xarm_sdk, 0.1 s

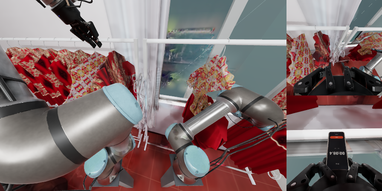R 581 -948 1113, 72 -19 -67, 29 96 4, 80. L 394 236 1763, 39 -30 -87, -43 -90 11, 39. Camera -113 -5 1851, 75 2 -66, 0 -100 -3
right.set_servo_cartesian([581.3, -948.0, 1113.1, 176.9, 47.9, 160.8])
right.set_gripper_position(773)
left.set_servo_cartesian([393.7, 236.3, 1763.3, 172.6, -28.7, -21.8])
left.set_gripper_position(382)

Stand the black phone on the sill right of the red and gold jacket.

right.set_servo_cartesian([616.4, -929.0, 1091.8, 177.0, 47.7, 160.5])
right.set_gripper_position(376)
left.set_servo_cartesian([393.8, 236.2, 1763.3, 172.5, -28.7, -21.8])
